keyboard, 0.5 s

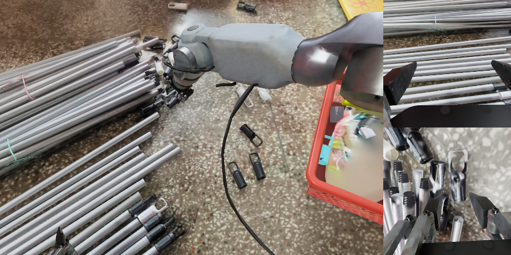R -67 660 528, -28 93 25, 68 38 -63, 41. L -282 475 56, -43 57 70, 85 0 52, 101. Camera 707, 0 85 53, 100 0 0

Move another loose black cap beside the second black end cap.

R> a5 f20 w4 x13
